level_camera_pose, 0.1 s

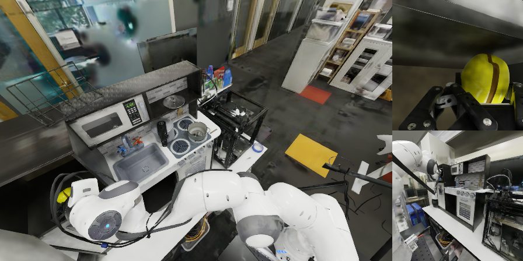R -497 592 203, -80 47 36, -42 -2 -91, 57. Camera 987, -1 74 67, 100 1 0
R376648301420547536458498409057

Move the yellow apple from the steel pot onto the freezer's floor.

R374647300419545537457499410017
